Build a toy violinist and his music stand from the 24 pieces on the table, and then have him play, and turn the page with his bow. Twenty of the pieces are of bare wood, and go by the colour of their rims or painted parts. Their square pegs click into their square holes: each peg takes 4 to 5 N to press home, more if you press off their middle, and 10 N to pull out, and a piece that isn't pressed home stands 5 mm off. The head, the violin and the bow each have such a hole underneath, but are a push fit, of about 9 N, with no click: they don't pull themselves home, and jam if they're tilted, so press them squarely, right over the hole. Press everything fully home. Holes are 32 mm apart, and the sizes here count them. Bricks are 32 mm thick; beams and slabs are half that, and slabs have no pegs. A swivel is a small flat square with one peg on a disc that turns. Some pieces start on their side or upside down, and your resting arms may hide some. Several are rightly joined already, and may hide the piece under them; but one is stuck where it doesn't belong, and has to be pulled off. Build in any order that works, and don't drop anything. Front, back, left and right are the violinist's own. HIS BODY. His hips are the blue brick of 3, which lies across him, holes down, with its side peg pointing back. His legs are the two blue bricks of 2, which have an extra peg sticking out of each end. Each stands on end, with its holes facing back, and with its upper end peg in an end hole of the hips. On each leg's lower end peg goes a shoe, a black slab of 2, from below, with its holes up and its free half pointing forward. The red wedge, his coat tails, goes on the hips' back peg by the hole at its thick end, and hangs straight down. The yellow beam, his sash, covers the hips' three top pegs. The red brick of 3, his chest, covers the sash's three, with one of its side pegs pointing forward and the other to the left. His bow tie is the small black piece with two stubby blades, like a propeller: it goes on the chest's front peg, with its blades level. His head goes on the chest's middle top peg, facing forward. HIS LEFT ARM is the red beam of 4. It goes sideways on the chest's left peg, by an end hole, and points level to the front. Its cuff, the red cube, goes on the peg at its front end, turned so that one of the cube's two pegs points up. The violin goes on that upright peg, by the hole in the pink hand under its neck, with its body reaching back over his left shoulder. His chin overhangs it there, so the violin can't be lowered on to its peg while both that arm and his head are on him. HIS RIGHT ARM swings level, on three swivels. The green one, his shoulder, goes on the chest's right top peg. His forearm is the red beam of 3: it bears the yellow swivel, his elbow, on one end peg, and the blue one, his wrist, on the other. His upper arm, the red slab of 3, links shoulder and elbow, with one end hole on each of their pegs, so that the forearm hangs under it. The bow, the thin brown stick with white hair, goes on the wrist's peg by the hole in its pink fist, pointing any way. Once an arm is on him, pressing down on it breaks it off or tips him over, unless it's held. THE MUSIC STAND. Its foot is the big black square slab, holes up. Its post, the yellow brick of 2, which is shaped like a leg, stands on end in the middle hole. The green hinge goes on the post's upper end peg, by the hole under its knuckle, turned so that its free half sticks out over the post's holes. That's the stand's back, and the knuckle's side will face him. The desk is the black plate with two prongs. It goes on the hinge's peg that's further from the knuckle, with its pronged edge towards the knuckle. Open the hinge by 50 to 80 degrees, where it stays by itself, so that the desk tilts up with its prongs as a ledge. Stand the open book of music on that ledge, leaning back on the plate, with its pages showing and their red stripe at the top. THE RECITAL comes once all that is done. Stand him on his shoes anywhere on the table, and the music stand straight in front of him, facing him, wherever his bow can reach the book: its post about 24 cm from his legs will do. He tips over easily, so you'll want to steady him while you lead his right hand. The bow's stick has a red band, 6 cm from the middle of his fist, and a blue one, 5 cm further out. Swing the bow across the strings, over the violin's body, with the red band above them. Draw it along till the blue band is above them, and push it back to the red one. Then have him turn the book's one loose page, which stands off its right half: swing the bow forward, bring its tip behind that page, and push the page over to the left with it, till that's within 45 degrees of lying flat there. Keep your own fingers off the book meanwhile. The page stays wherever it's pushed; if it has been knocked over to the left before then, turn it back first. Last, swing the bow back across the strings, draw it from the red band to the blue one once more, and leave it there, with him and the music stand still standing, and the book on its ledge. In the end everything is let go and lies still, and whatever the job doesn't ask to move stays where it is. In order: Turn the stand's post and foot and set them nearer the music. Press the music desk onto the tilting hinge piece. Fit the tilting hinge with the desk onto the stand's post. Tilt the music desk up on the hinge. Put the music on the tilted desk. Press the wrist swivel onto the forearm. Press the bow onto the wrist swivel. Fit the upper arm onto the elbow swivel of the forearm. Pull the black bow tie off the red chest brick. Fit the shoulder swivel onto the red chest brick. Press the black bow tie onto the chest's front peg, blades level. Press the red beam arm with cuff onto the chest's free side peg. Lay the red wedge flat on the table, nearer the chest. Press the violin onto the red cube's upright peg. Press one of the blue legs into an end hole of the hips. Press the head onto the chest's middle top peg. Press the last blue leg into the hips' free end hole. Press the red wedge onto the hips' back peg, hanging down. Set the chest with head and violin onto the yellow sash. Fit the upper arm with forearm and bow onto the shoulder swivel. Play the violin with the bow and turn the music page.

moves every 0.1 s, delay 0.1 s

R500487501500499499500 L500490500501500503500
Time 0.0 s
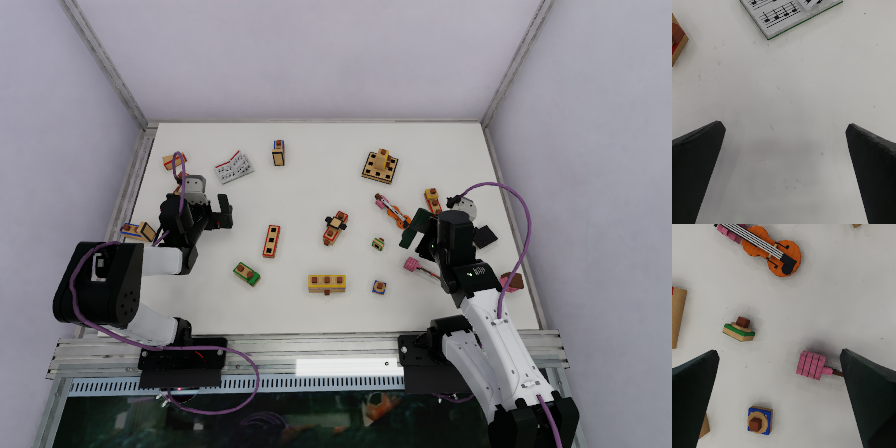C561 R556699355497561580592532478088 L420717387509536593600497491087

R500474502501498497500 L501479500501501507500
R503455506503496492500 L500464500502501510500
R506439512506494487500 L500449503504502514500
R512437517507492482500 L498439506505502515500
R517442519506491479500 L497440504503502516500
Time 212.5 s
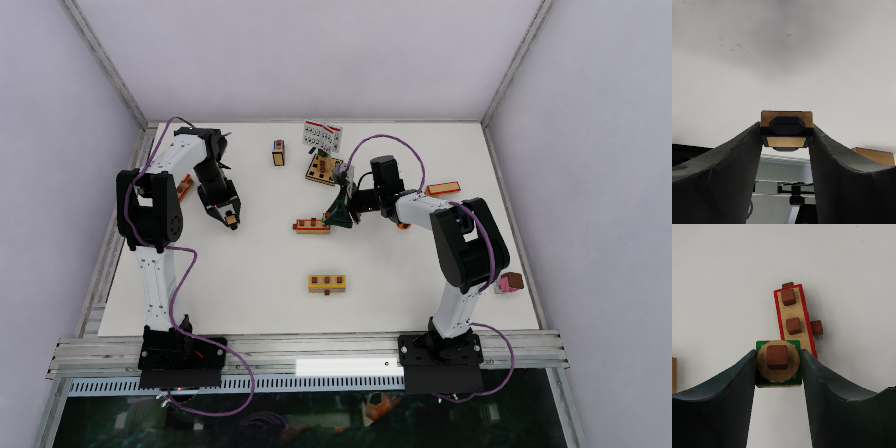C561 R496708374406534506514521597031 L432721375511597478591499542031

R494501506516491507490
R495503506514492506490
R496504504513493505490
R496505504512493505490
R496503504511494505490
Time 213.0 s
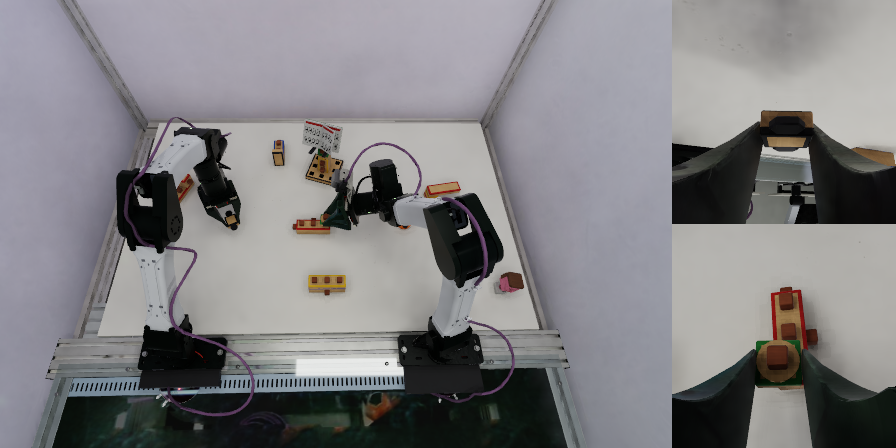C561 R495711374405530502506511599031 L432721375511597478591499542031

R497500504509495505490
R497498504508496504490
R497496504507496504490
R498496504507496503490
R498496504506497503490
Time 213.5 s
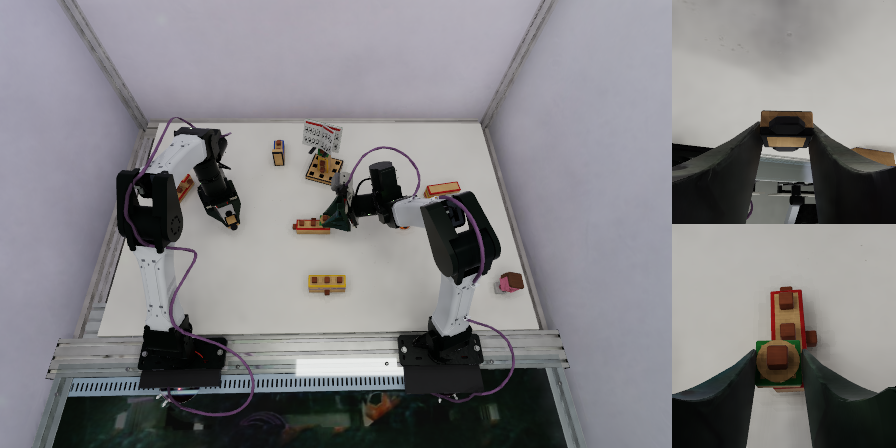C561 R494712374404529501503507600031 L432721375511597478591499542031

R498497504505497503490
R499496504504498502490
R499497504503499501490
R500496504
R500496504
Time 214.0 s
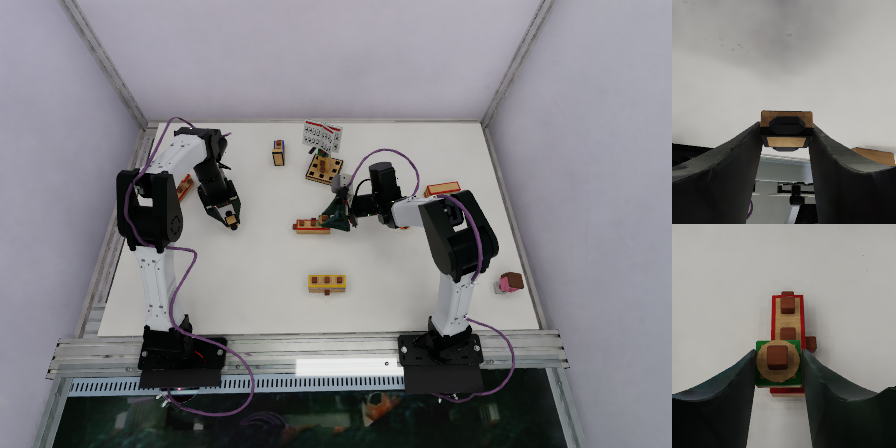C561 R494712374404526499500503600031 L432721375511597478591499542031

R500497504
R500497503
R500498502
hold
hold
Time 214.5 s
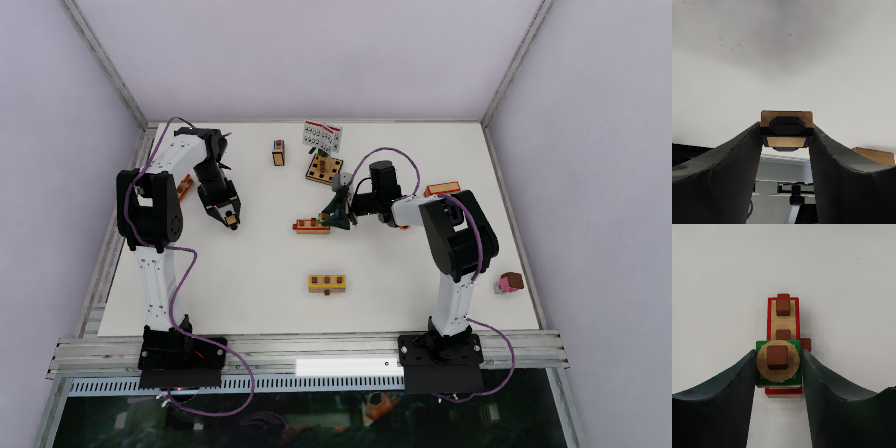C561 R494711375403526499500501600031 L432721375511597478591499542031

hold
R500501501
R500503502499501499490
R500505502
R501508501
R501511500
R501511500
R501510501
R501508500
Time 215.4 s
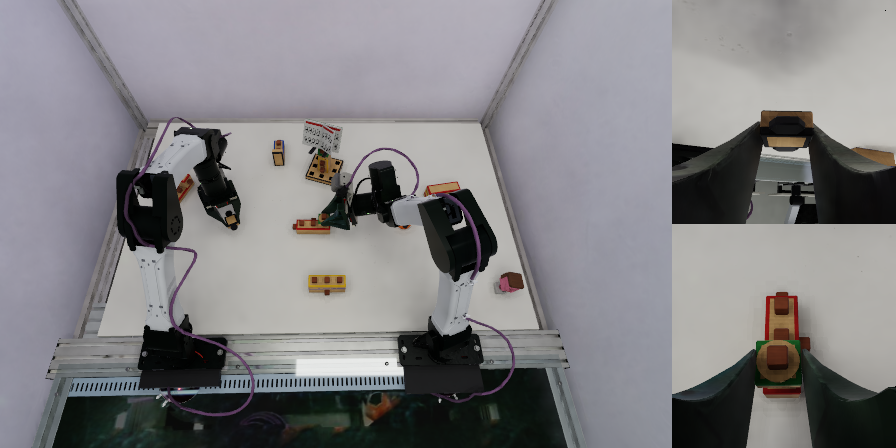C561 R494713375403526499500502600031 L432721375511597478591499542031

R500508500
R501507500
R501507500
R501507499
R501507499
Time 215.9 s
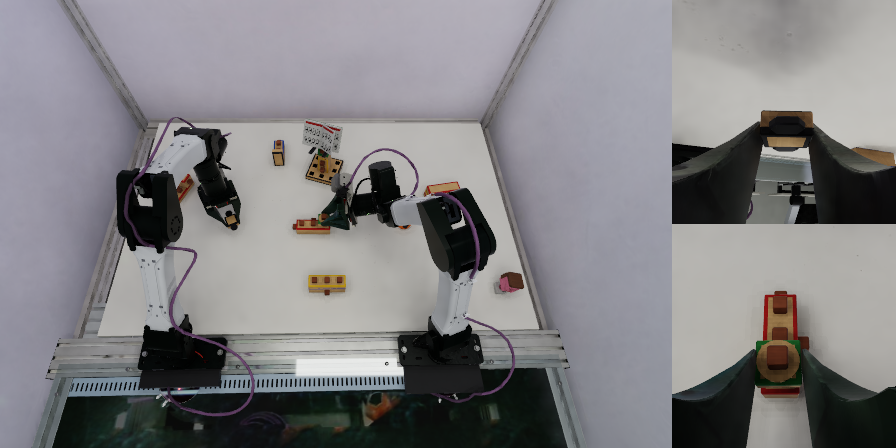C561 R493713376403526499500502600031 L432721375511597478591499542031

R501506499
R501506499
R501505498
R501504498
R501504498
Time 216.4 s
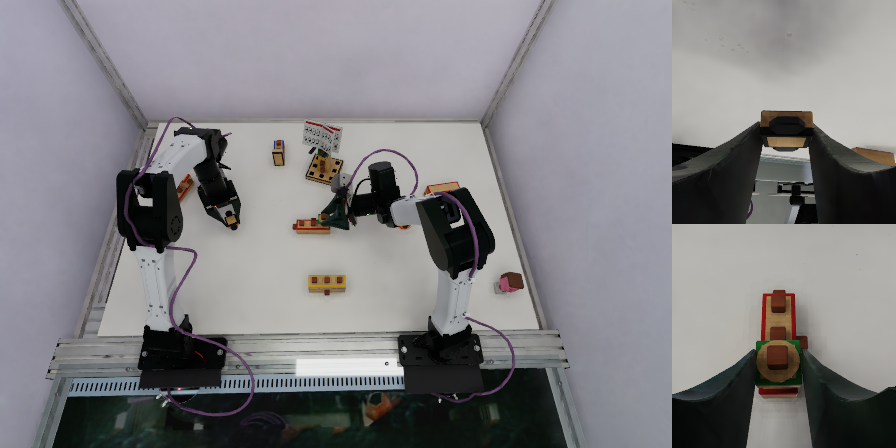C561 R493714376403526500500501600031 L432721375511597478591499542031

R501503499
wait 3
R500501499
R500502499
R500503500
R500502500
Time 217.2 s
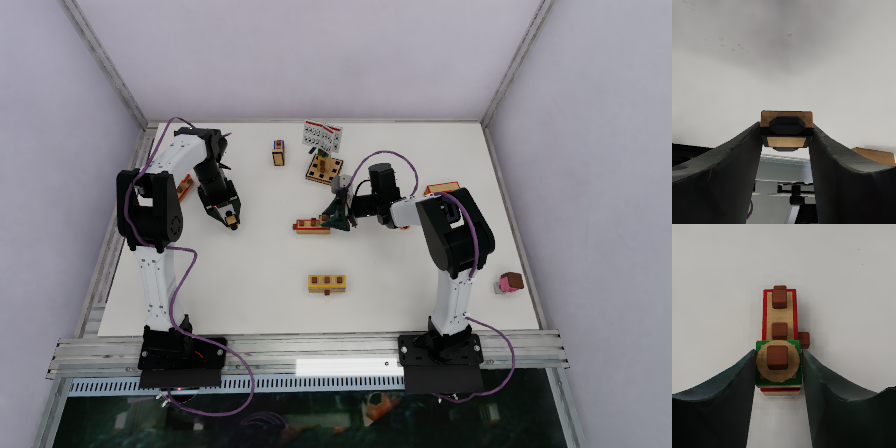C561 R494715376404527500501502600031 L432721375511597478591499542031

R500502500
hold
R500501501
R500501501
R500502500
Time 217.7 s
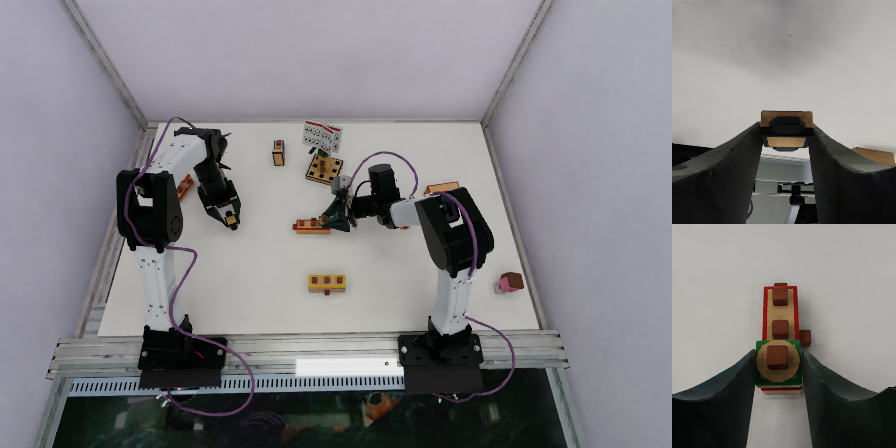C561 R494716376404527500501502600031 L432721375511597478591499542031

R500503500
R500503500
R499502501
R499502501
R500502501
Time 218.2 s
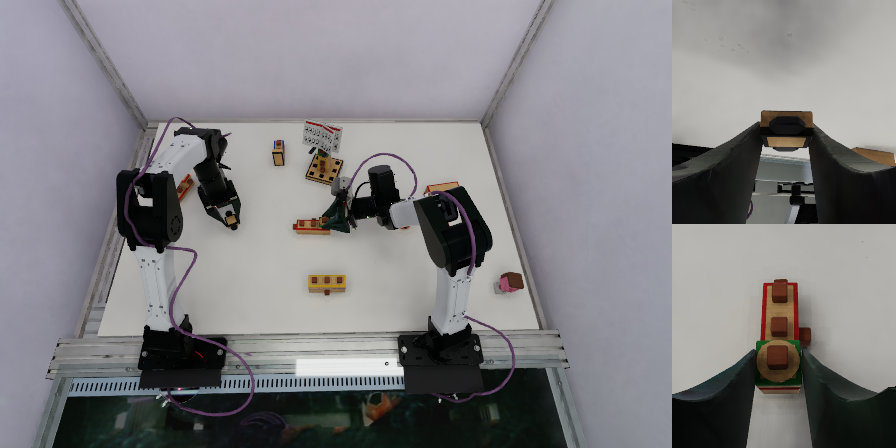C561 R494717375404527500501503600031 L432721375511597478591499542031

hold
hold
hold
hold
hold
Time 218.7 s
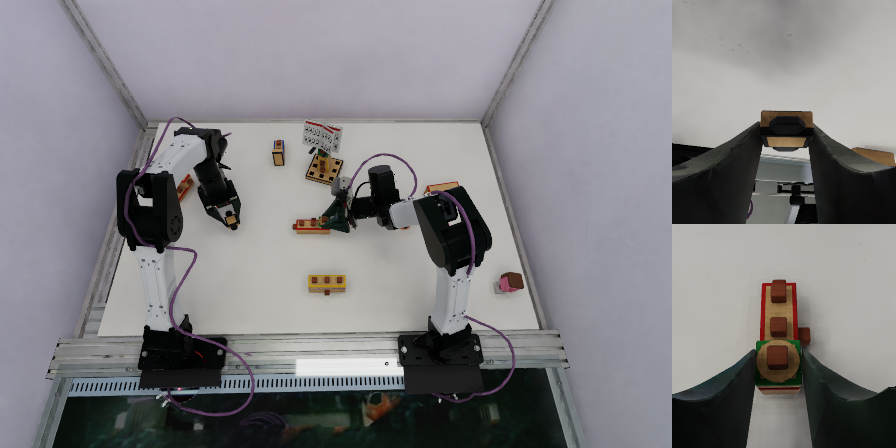C561 R494717376404527500501502600031 L432721375511597478591499542031

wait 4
R500504499
R500506500
R503518496495502497490
R507529493491504493490
R511539488486506490490
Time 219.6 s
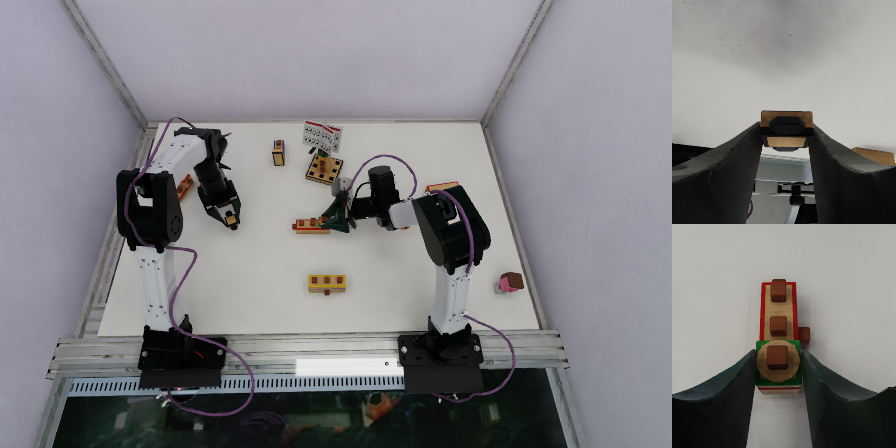C561 R494718376403526500500501600031 L432721375511597478591499542031

R514546485483507487490
R513545485483507487490
R513544485483507487490
R513544485483507487490
R509530490488505491490
R504517495493503495490
R502508498497502497490
R499499500500500499490
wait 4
R499501499499501499528
R498501498499500499528
R498501499499500499527
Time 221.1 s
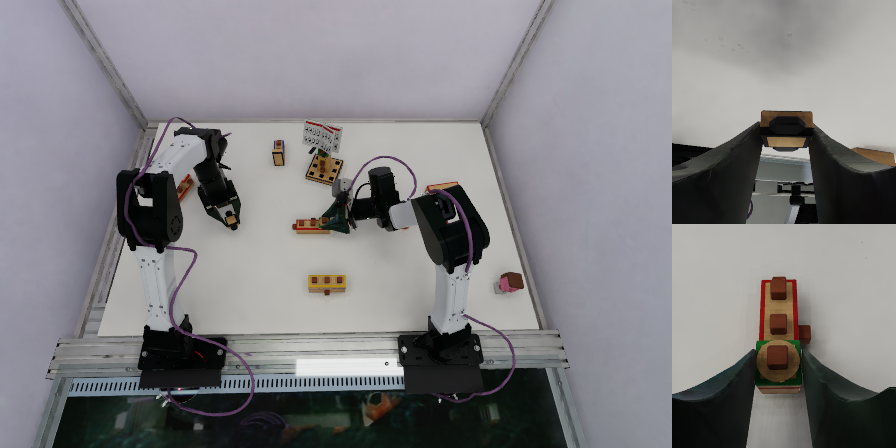C561 R494719376403526500500502600043 L432721375511597478591499542031

R498498499
R503500501
R507501502503499502500
R509503502503499503500
R508504501503498503500
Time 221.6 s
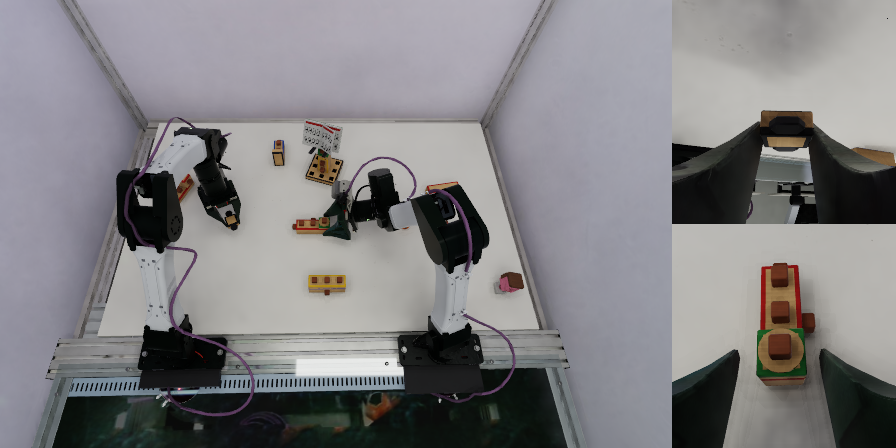C561 R495721375404529501502504600058 L432721375511597478591499542031

R507504501503498504500
R504502500504497504500
R501498499504496505500
R499496499505496505500
R497495500505496505500
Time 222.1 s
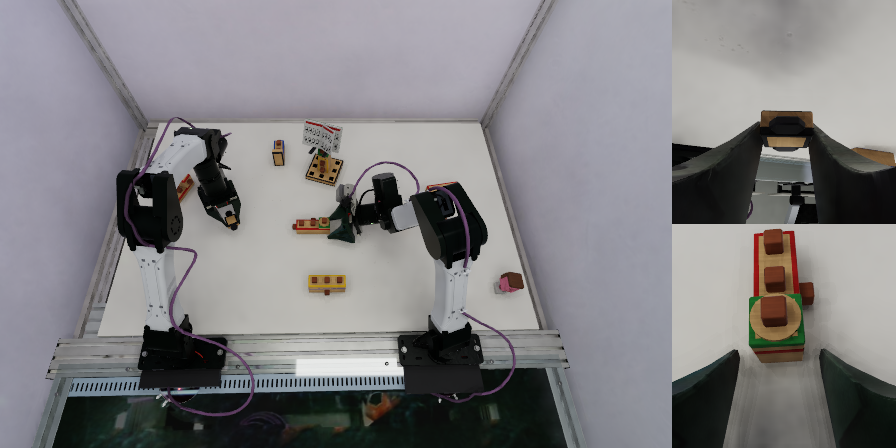C561 R498726376405531502504506600058 L432721375511597478591499542031

R497497500505496506500
R497496500504496505500
R498496499503497505500
R498496499502497504500
R498496498502497504500
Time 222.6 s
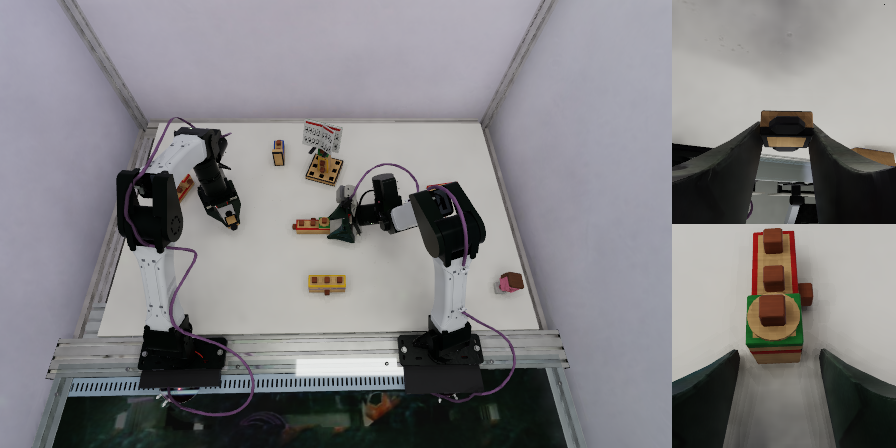C561 R498727376404529501502503600058 L432721375511597478591499542031

R498496498502498504500
R499496498502498504500
R499496498501498503500
R499495498500498503500
R499495499
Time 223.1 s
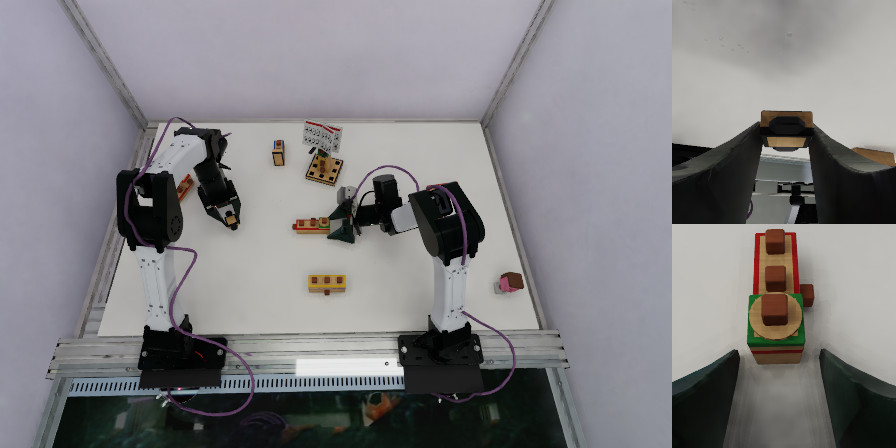C561 R498727376404528501501502600058 L432721375511597478591499542031

R499496500
R500496501
R500497501
R500498502
R499498502
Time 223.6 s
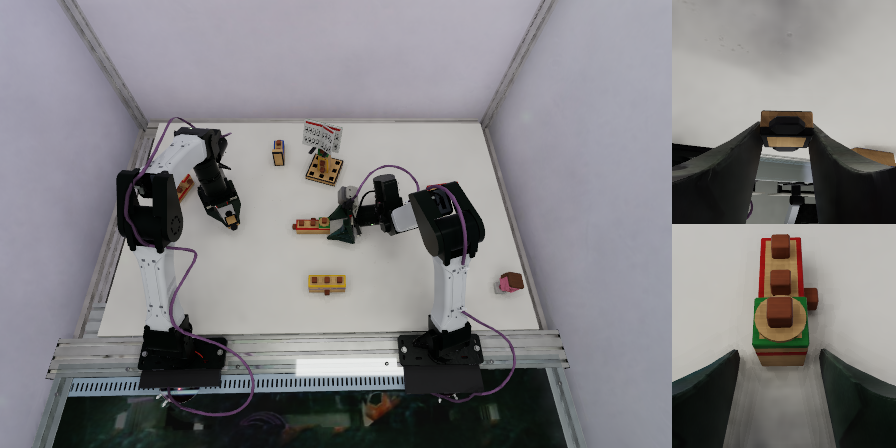C561 R498726375403526499500503600058 L432721375511597478591499542031

R500499502
R500499501
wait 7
R497499501501500500460 L500500501
R495499500501500499460 L499500501499500499490
R496499500501500499460 L504487498499498496490
R496499500501500499470 L510473495499496493490
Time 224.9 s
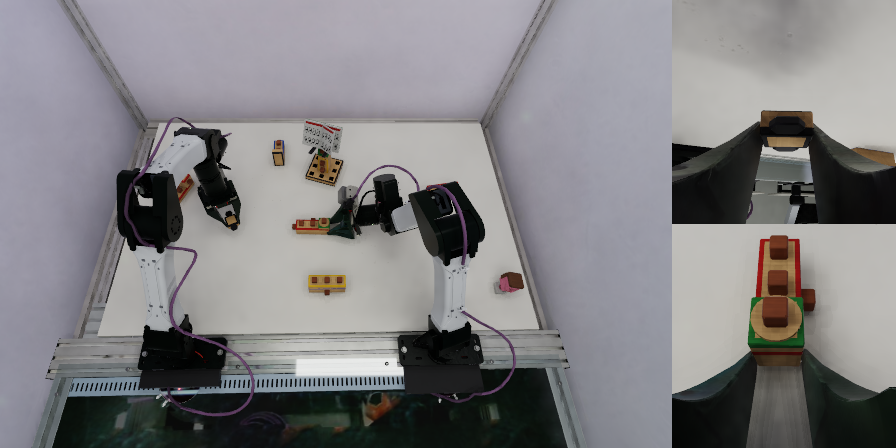C561 R497726375403525499500502600031 L432721375511597478591500542031

R498496501500500499470 L521463489499495488490
R498492501500500499470 L530455486501493483490
R498490501 L534452487503493482490
R498485501 L539451483503492480490
R497480501 L542454479501493479490
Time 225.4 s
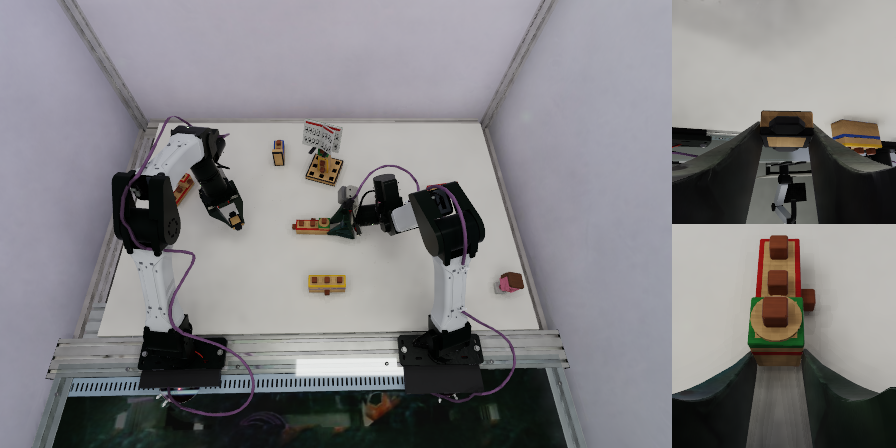C561 R498726375403526499500503600032 L438714371523594476588490547031

R497477501 L542462477499494479490
R497473503503500500490 L545463477498495478490
R497471505504500500490 L545463478498494477490
R497472505504500500490 L543463482499495478490
R498470504507501498490 L545462482499495477490
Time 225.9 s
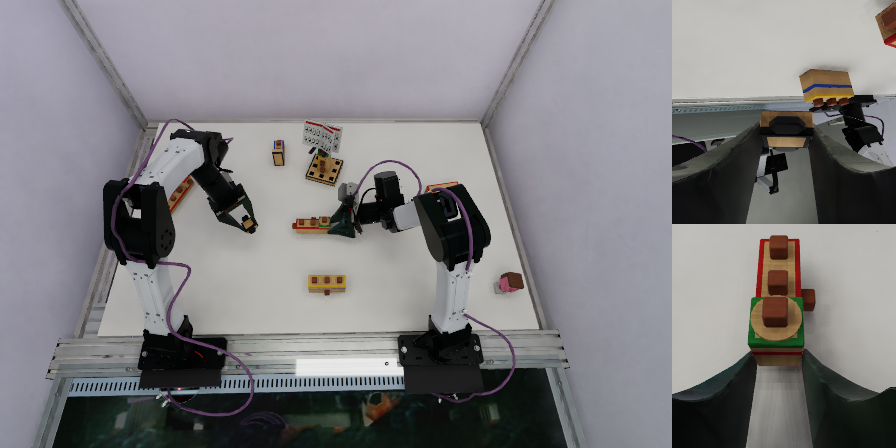C561 R498722374404526499500505600032 L450705363543586473581476554031

R500469503510501496490 L546460483500496476490
R501470503512502495490 L543463483499496477490
R505471502516502493490 L543461482498497476490
R508474501518503491490 L544460482497497475490
R509479498516503490490 L541462484497498477490
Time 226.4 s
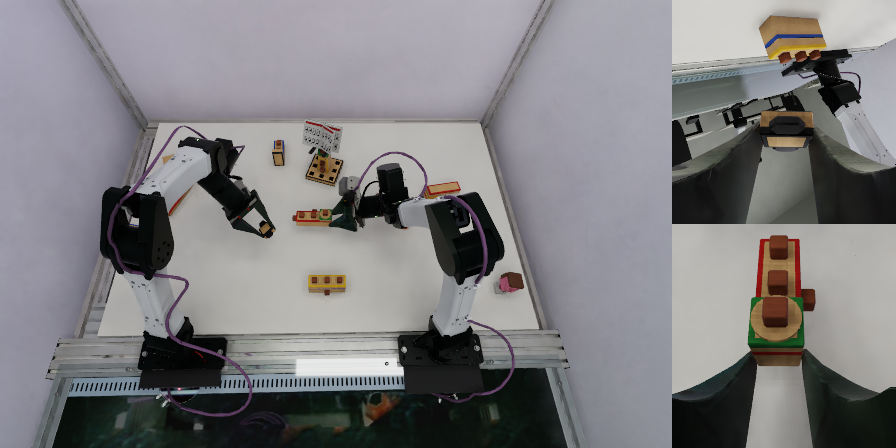C561 R499712375404529503502495600032 L464697356560574471573464558031

R511482495517503488490 L543463482496500476490
R513487491517503487490 L545463481495501476490
R513492490515503487490 L541466483495501477490
R515492489517503485490 L542476483496505481490
R517491489519503483490 L543485485498507483490
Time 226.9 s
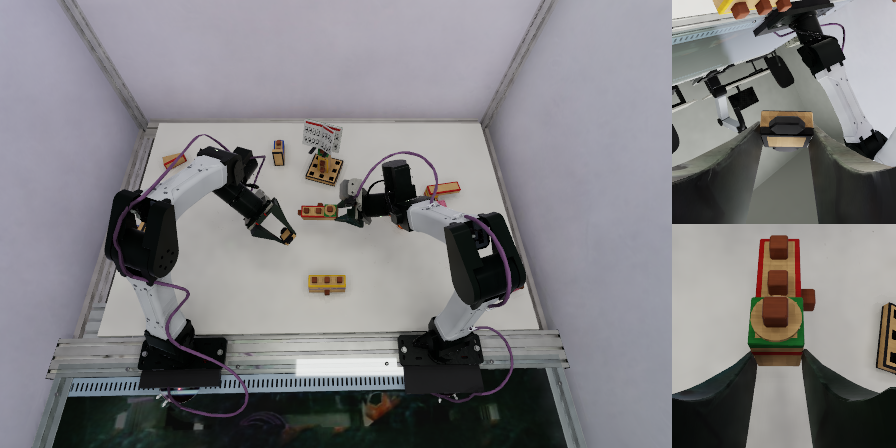C561 R503704374408537513503475597032 L477692349572559463566457561031

R514495491515502486490 L533488490499506487490
R515495489517503484490 L523491496499504489490
R516496489518503483490 L512490502500500492490
R517498484520504480490 L507487505501499492490
R517494484522504479490 L507486505501499492490
